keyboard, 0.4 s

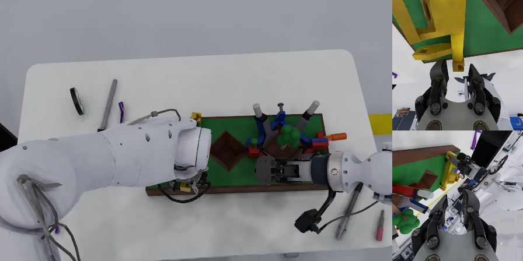R 144 797 249, -83 53 16, -55 -78 -28, 30. L -25 921 258, 1 100 0, 99 -1 -14, 45. Camera 1019, 0 92 39, 100 0 0

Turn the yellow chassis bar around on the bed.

L> f10
